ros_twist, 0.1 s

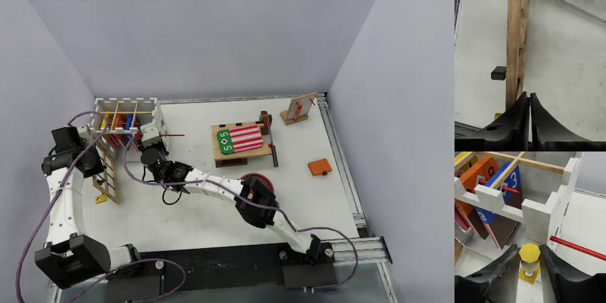R 399 232 224, 92 37 -13, 36 -93 -4, 19. L 302 402 210, 49 17 -86, 34 -94 0, 0. Camera -99 -21 995, 49 -3 -87, -7 -100 -1

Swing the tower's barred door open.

right_twist: {linear: {x: -0.003, y: 0.004, z: -0.005}, angular: {x: 0.00, y: 0.00, z: 0.00}}
right_gripper: {position: 0.000}
left_twist: {linear: {x: -0.017, y: 0.089, z: 0.006}, angular: {x: 0.06, y: -0.06, z: 0.25}}
left_gripper: {position: 0.000}
